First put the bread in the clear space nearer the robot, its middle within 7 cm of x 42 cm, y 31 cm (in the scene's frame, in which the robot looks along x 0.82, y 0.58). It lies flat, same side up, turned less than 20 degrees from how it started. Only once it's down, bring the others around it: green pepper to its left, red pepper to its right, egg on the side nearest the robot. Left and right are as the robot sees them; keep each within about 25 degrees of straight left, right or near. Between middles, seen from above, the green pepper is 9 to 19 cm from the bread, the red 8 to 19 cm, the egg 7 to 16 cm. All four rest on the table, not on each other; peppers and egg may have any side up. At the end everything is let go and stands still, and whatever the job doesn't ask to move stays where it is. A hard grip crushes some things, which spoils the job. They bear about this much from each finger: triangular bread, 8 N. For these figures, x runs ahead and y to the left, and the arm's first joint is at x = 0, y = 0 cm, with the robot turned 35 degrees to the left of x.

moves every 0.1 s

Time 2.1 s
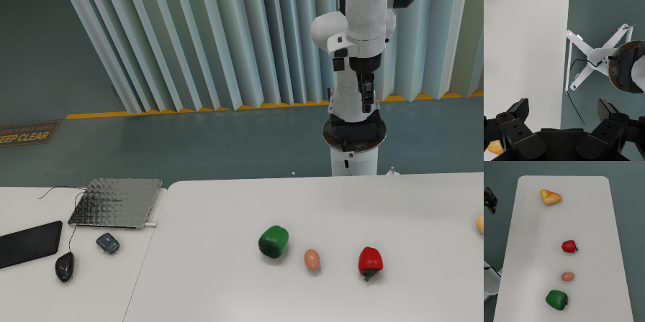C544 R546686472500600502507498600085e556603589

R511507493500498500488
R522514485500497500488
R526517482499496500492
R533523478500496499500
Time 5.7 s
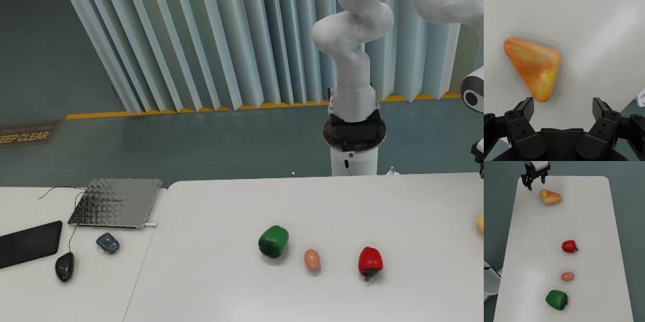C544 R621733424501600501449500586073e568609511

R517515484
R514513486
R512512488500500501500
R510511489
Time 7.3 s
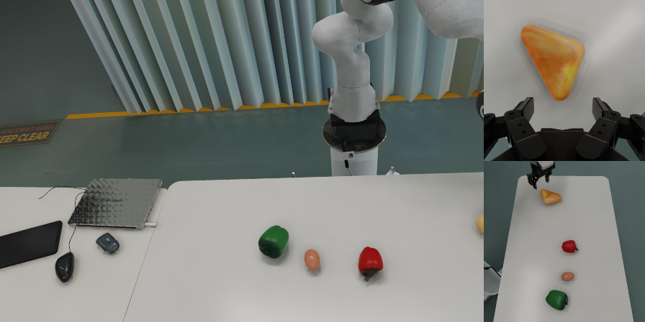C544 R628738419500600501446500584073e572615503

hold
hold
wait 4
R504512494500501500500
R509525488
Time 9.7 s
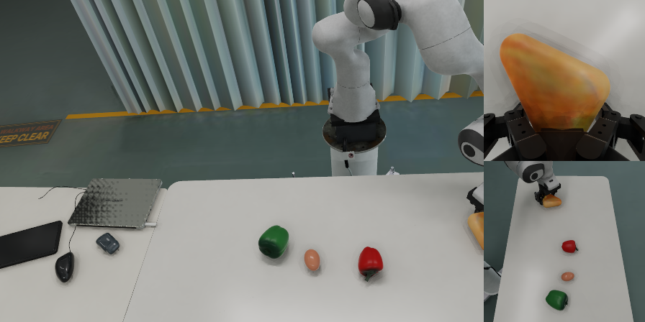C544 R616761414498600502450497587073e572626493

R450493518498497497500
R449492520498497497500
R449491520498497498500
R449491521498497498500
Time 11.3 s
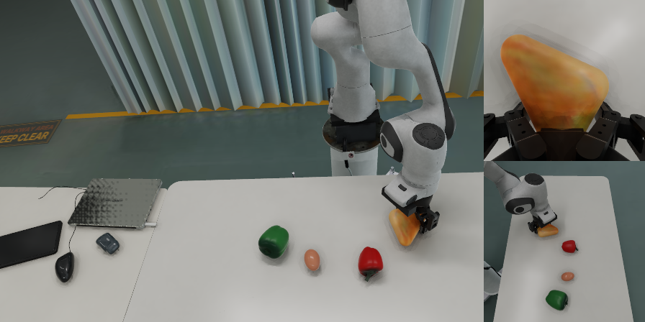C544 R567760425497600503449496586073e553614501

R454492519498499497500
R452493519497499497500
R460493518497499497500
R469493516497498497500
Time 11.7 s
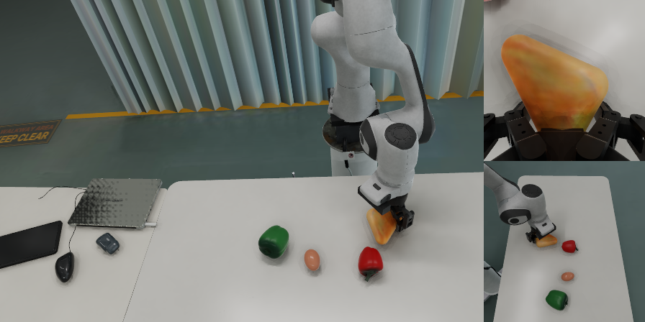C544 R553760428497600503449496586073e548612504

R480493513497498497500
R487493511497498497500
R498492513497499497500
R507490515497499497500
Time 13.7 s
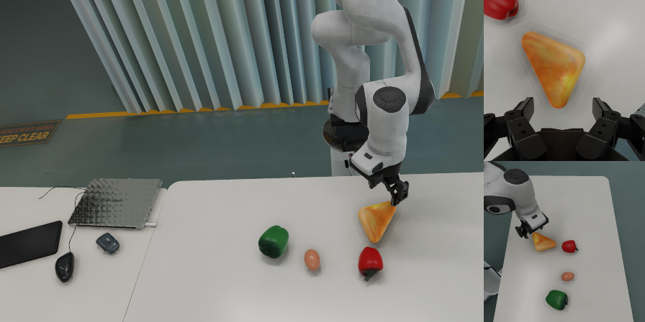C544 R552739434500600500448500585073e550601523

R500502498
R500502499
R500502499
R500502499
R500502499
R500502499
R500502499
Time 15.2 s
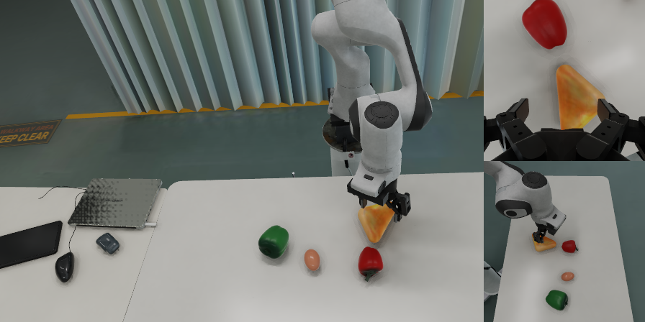C544 R545738417501600497421503561085e546606513

R484503461504473502500
R484503460503473502500
R483503459503473502500
R483503461503475502500
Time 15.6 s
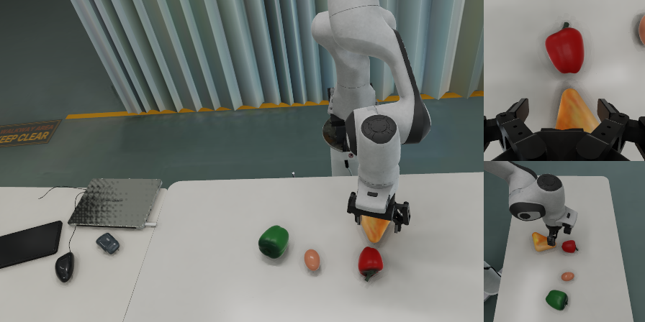C544 R542738406501600497408502538085e543611507

R486503468503480502500
R487503472503485502500
R489503476503488502500
R489502479503489502500
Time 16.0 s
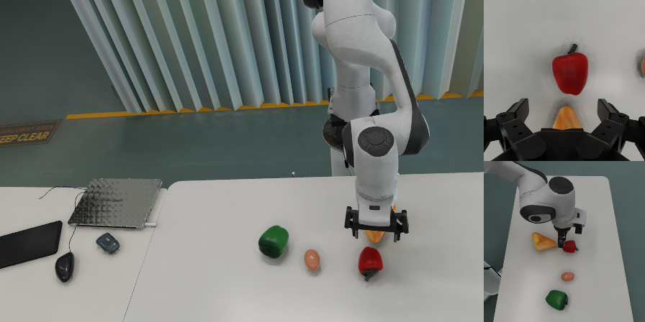C544 R539738399502600497403502524085e540615502

R490501481503491502500
R490501484503492502500
R491501486503493502500
R491501487503494502500
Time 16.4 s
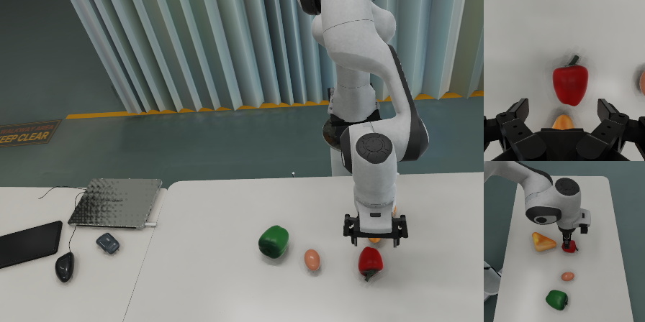C544 R538739395502600497402502517085e539617500

R491501487503494502500
R492501488503494503500
R493501491503496503500
R494501494503497502500
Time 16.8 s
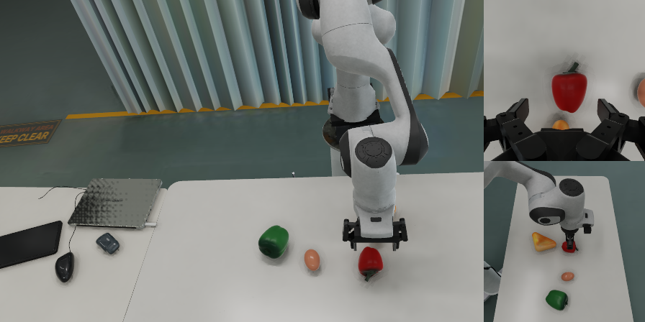C544 R537739392502600497401502514085e538619498

R495500496504498502500
R495500497504498502500
R495499497503498502500
R495500498503499502500
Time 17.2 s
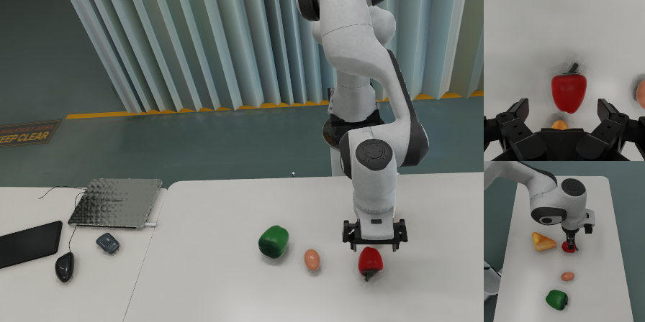C544 R536739392501600499401501513085e538620497

R495500498502499502500
R497501498
R498501499
hold
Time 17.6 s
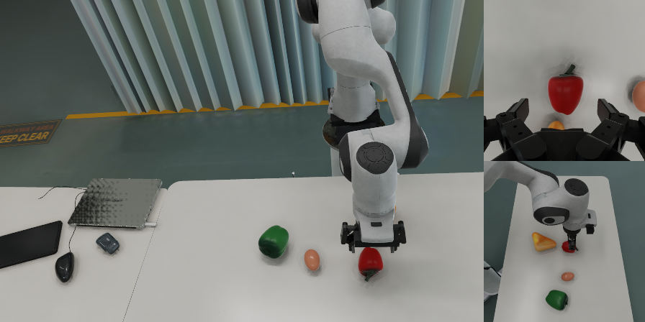C544 R535739391500600500401500511085e537620497

hold
hold
hold
hold
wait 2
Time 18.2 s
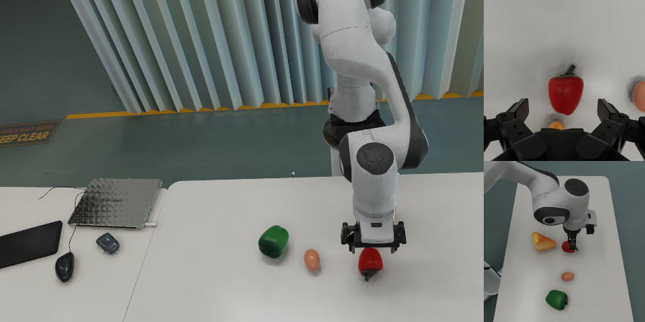C544 R535739391500600500401500511085e537621496

hold
hold
R498510495500505500500
R495521489500510500500
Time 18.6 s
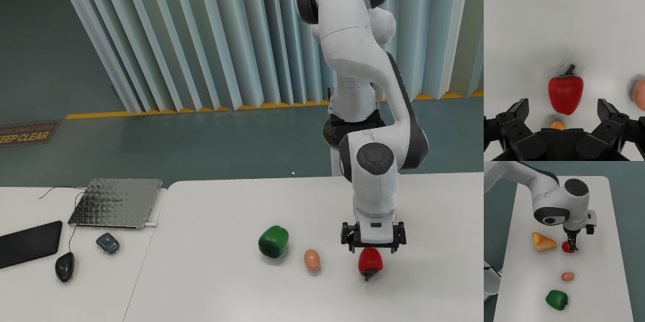C544 R535740391500600501401500514085e537621496

R495535488500510500500
R495545488500508500500
R497545489499504501500
R499540489
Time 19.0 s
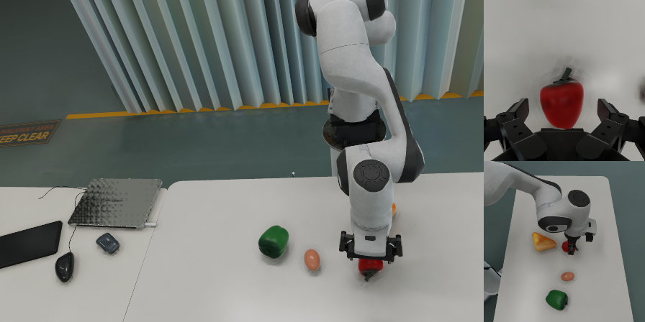C544 R534750391501600503402500522085e535626492

R500529489
R500520489497500501500
R499508495497500501500
R499500501497500502500
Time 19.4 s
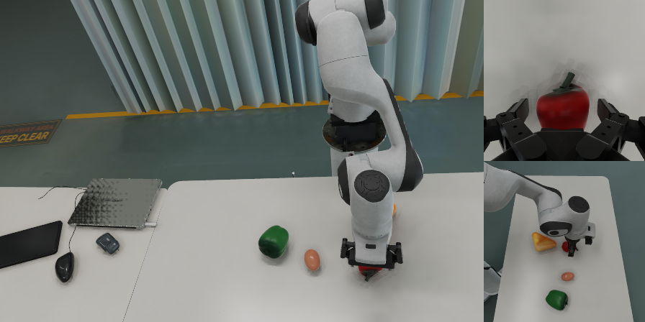C544 R534756390501600503403501522085e535630489

R499498501497500502460
R499498502497500502460
R499498502498500502460
R499498503498500502460
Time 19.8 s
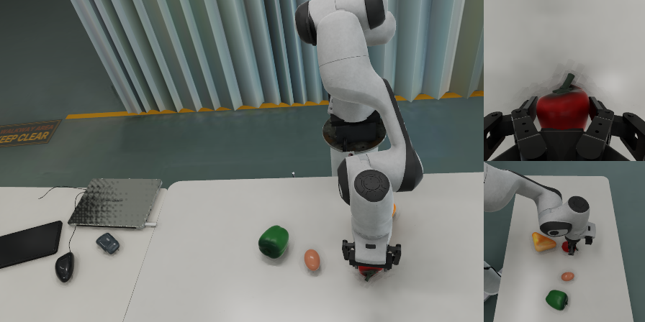C544 R534756390501600502403501523060e535630489

R499498503498500502460
R500499503498499502460
R500498503498499501460
R500499503499500501460
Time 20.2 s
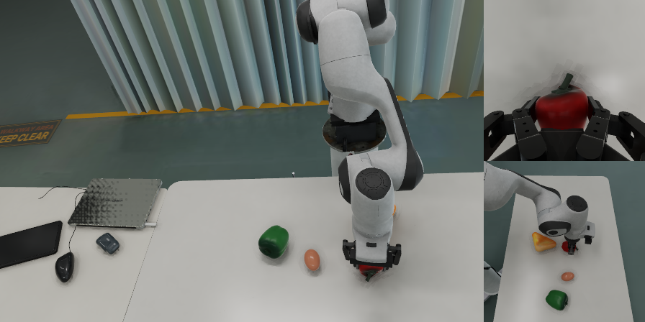C544 R534756390500600501403500522057e536629490

R500499503500500500460
hold
hold
hold
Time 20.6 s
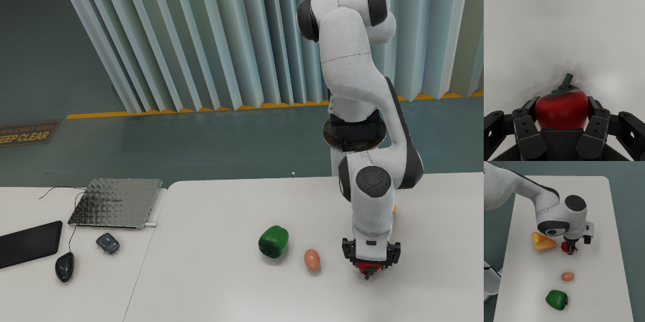C544 R534755391499600501402499522056e536628490

hold
R501494499
R501488499
R501478499
R501469500
R502458503
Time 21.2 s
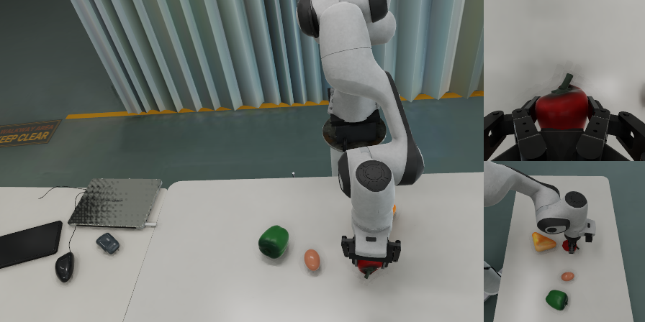C544 R533750389498600499403499523056e537626492

R503451505
R504462506
R504476507502499498490
R504491507502499498490
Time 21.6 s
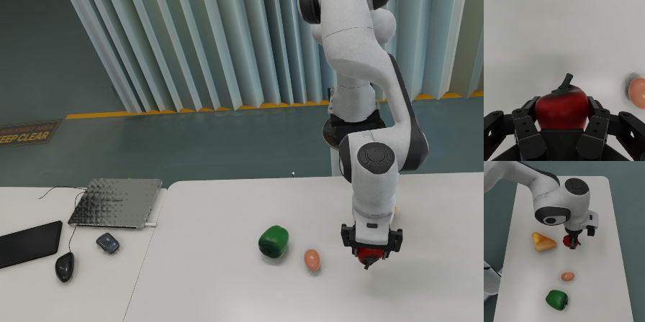C544 R533738389497600498403498523056e538621496

R504501508503499497490
R504503506503499497490
R503502504503499497490
R502501502502499497490
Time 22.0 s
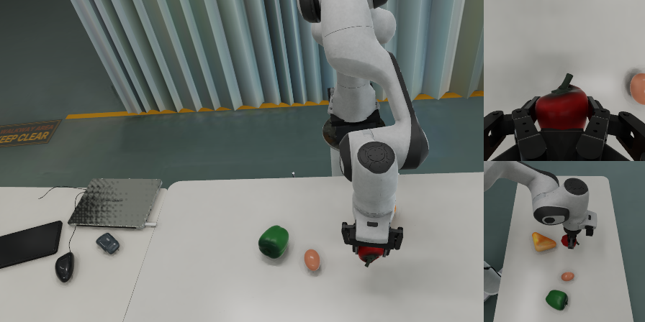C544 R534739391498600500403498524056e538620496

hold
hold
hold
R500500497
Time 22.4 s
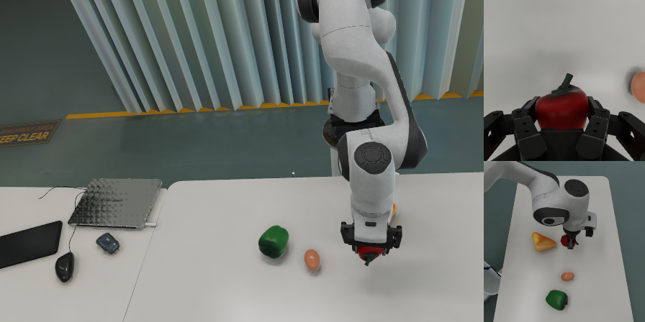C544 R534739391500600500403500523056e538620497

R501500497
R501500497
R500501497
R500501497
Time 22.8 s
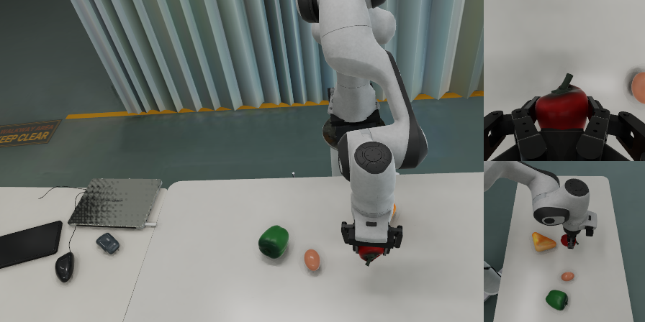C544 R534738391500600500403500522056e538620497

R500502498
R500502498
R500502499
hold
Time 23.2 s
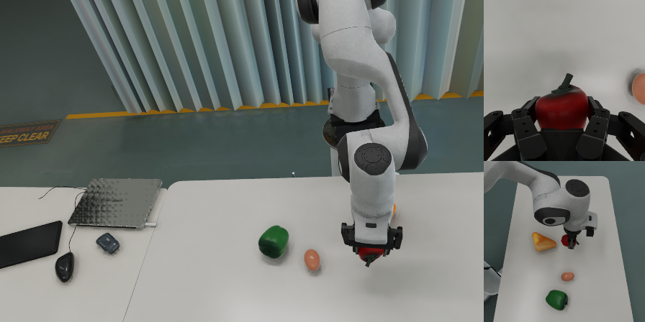C544 R534739391500600500403500523056e537621496

hold
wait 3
R492499513
R484499526
R482499530
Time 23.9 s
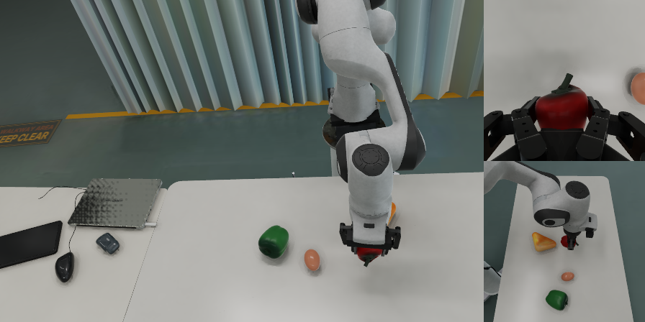C544 R533740392500600501403500522056e537620497

R477498540
R476495545
R476494548
R475493552
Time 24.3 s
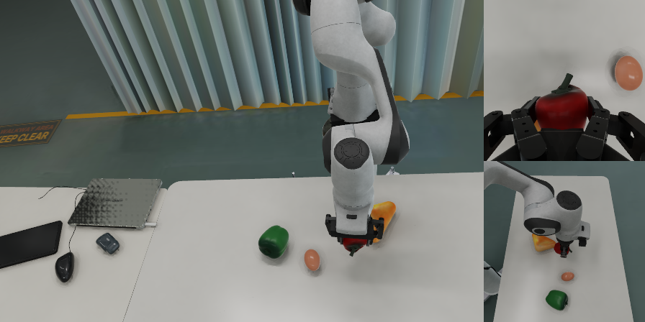C544 R525740402501600503403500523056e535617502

R475493553497500502490
R476494553497500502490
R476499552497500502490
R476504550
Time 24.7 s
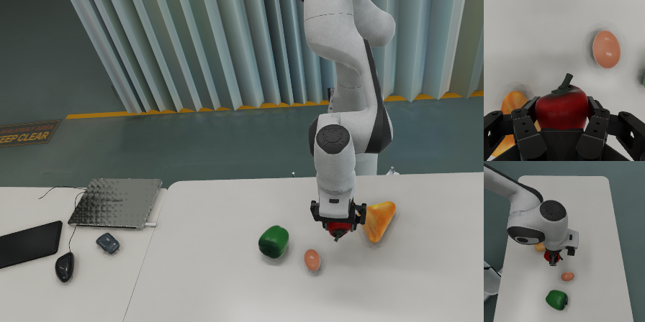C544 R517741414500600503403500523056e534612508

R479516544
R484524536
R490522526
R495522517
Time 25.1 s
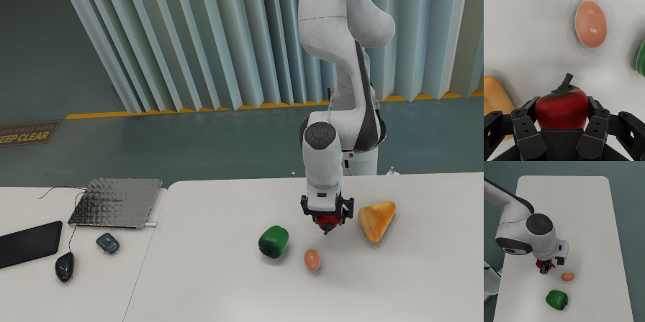C544 R513747423500600502403500523056e533611510

R498522510
R498522507
R498521505
R497519504
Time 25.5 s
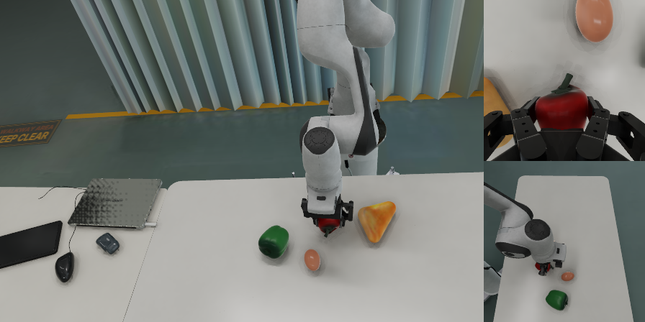C544 R513752424502600502403501524056e531612508

R497515503498498502490
R497513503498498502490
R496511502498498503490
R496505504498498503490
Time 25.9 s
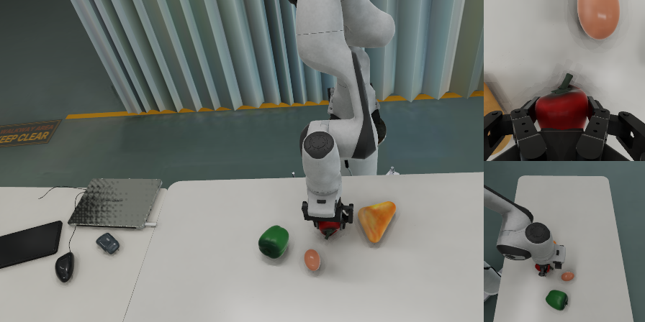C544 R513756424502600502403502523056e530614507

R497500505498499503490
R498498505498499503529
R498498505498499503529
R498498505498499503529
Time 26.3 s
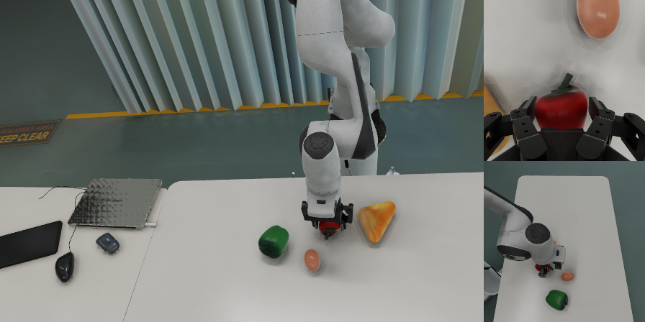C544 R513756425502600502403502523069e530614507

R498498505498499503521
R498498505498499503512
R498498505498499503500
R499497505
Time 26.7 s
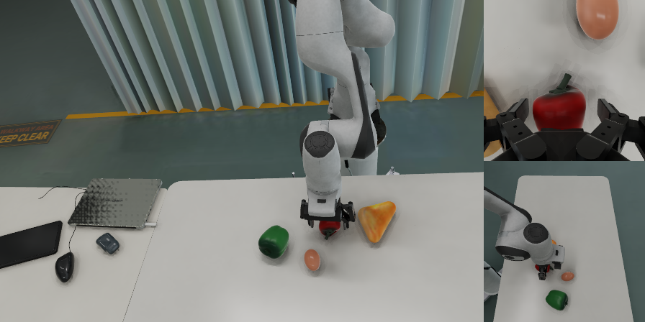C544 R512756425500600501402500522085e530614507

R500497504
R501497502
R501498501
hold
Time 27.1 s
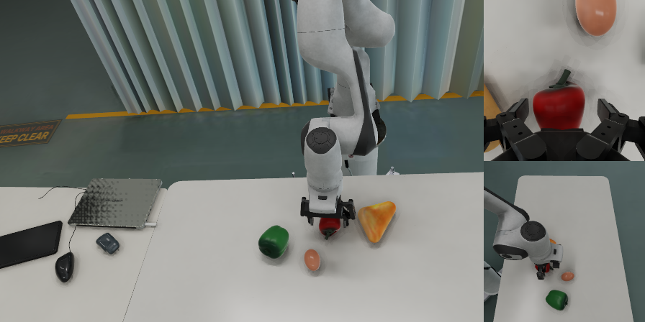C544 R512755426499600500402499522085e531613508

hold
hold
hold
hold
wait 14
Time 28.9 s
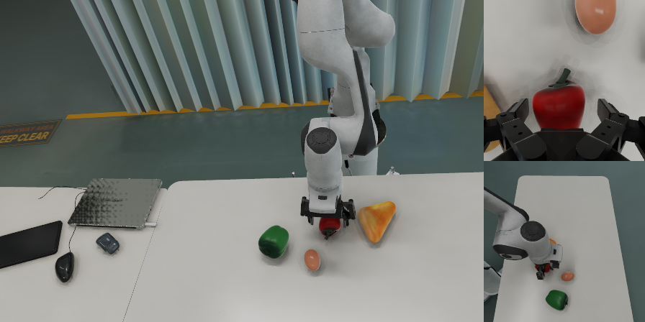C544 R512755426499600500402499522085e531613508

R499499498
R499499498
R499488498
R499478499
R494461498500502499500
R490446500501504499500
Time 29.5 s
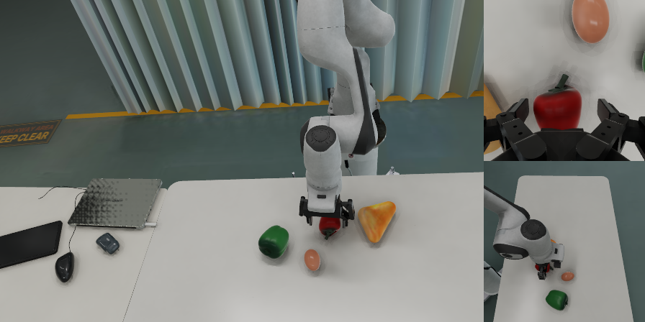C544 R511751424498600499403499523085e532612509

R479442500502507498500
R471445499502509498500
R464460497502510497500
R461475496502511497500
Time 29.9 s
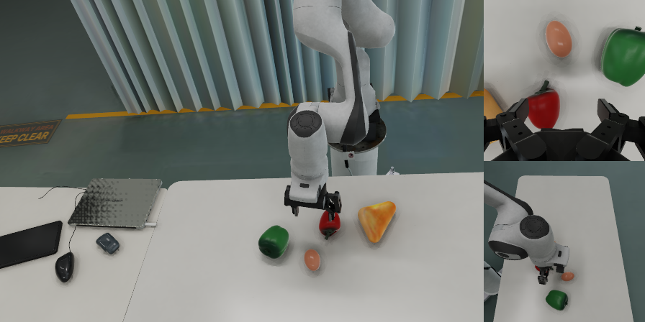C544 R501737421497600499405497531085e533608514

R461487495502511496500
R461495493502511496500
R461499489502511496500
R463502488501511496500
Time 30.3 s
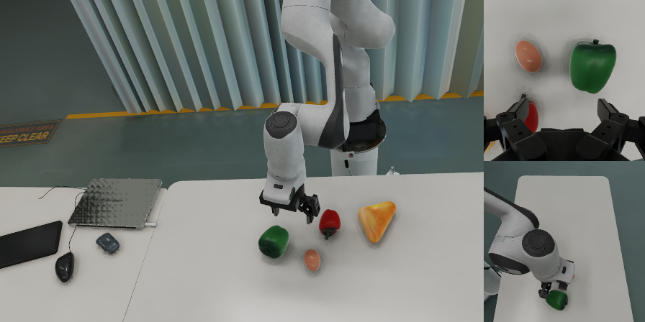C544 R487734419496600499409496540085e529610513

R474502490501509495500
R479501491501507495500
R483500492502506495500
R485498492502505496500
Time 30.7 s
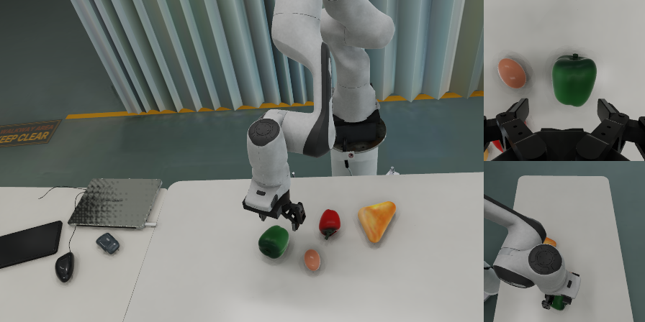C544 R479735417496600499411497546085e525613510

R486498493501505496500
R489498495501504496500
R492499497501504495500
R494498498501503495500
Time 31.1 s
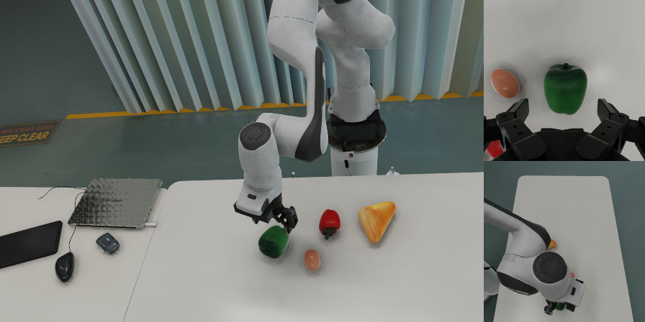C544 R474735415496600499413497548085e523616508

R494498498501503495500
R495498498501503496500
R495498498501503496500
R499498499501502496500
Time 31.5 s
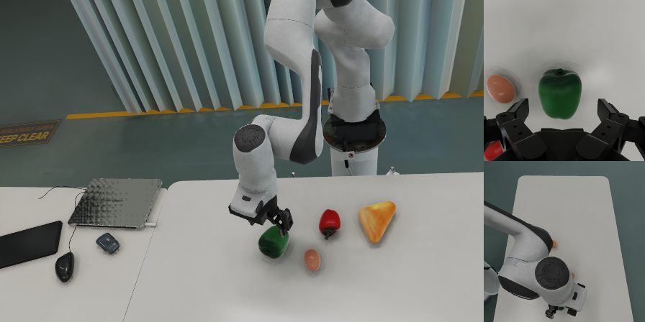C544 R471736414496600499413497550085e522617508

R501497500501502495500
R503497500501502495500
R504497501501502495500
R505497501501501496500
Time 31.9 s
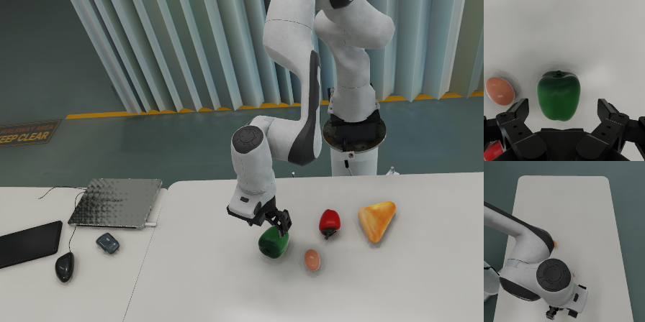C544 R471736414496600500414497550085e522617507

R505497502501501496500
R504497501501501496500
R503498500
R502499500
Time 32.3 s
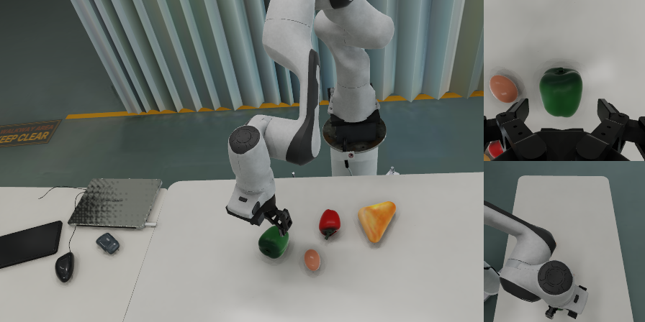C544 R472735414499600501415499553085e522617507

hold
hold
hold
hold
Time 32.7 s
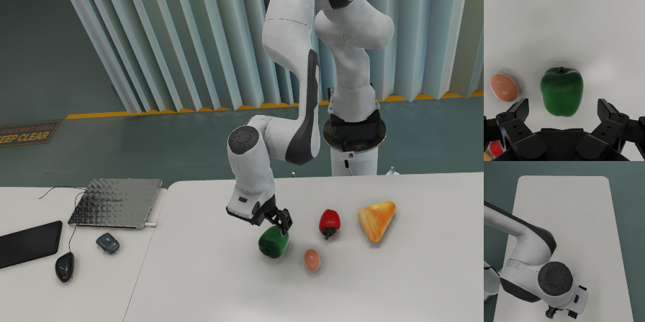C544 R472735414500600501414500552085e521618507

hold
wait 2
R499512494500502500500
R498526489500504500500
R498540489499504501500
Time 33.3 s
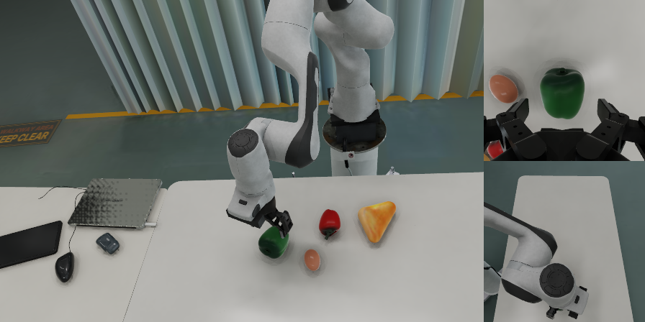C544 R472738414501600501414500552085e520619506

R498550490499503501500
R498544491499503502500
R497538493499503502500
R496530493499503503500
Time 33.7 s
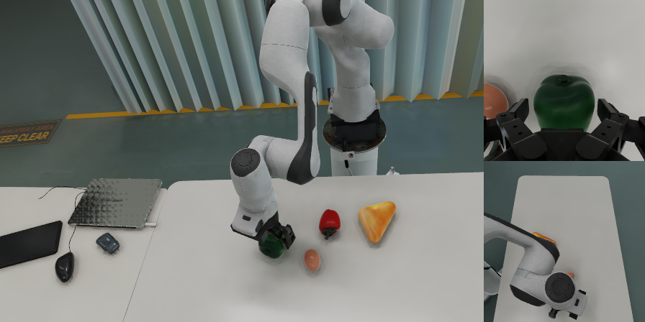C544 R472751413503600502415502552085e517626501

R496522493499503504500
R495518494499503504500
R498508499499503504500
R500500503499502504500
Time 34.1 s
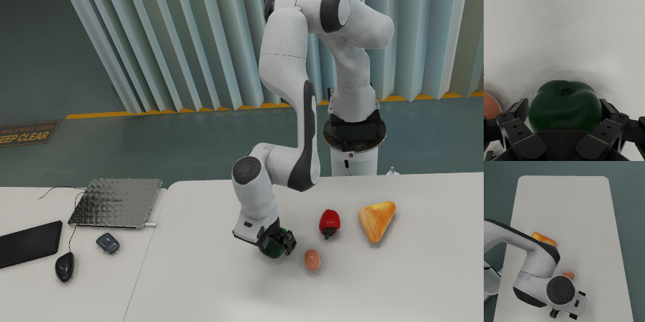C544 R473756412504600501415503552085e516628500

R500497503499502505460
R500496503499502505460
R500496504499502505460
R500497504499502504460
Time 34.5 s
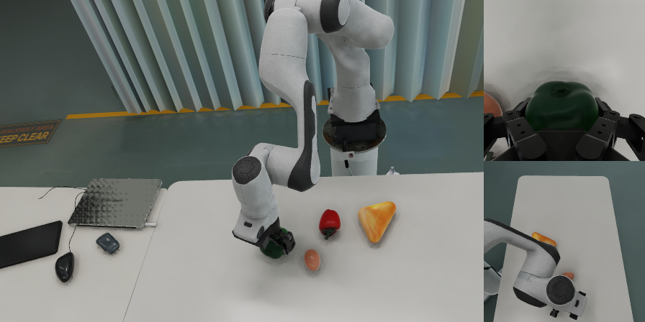C544 R472756412504600501415503552072e516628500

R500497505499502504460
R501497506500502504460
R501497506501501503460
R501497504
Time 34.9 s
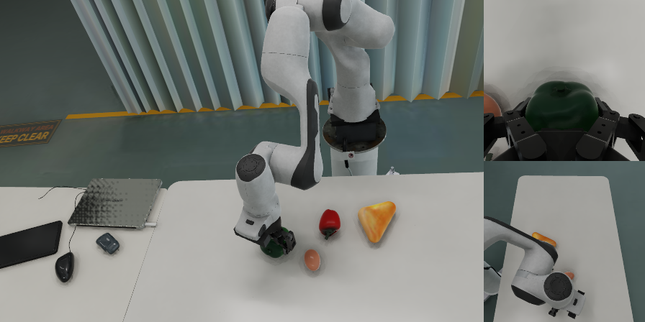C544 R473756413501600500416501554071e517627500

R500498502
R498498501
R498499500
R498495499
